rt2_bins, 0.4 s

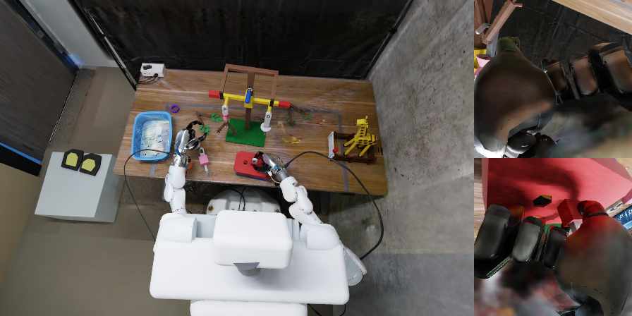R 381 -31 98, 11 64 -76, -99 17 0, 18, tips -25 -147 237, -25 -174 238, -7 -144 142, 13 -145 137, 32 -150 128. L 517 236 177, 62 -73 -28, 79 55 27, 46, tips -37 141 234, -37 197 234, -12 152 144, 5 158 133, 24 163 123. Camera -47 28 1254, 36 2 -93, 6 -100 0

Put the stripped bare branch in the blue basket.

0 128 128 115 128 128 128 255 128 128 128 128 128 128 128 128 128 128 128 128 128 128 128 128 128 128 128 128 128 127 128 128 128 128 128 128 128 128 128 128 128 128 128 128 128
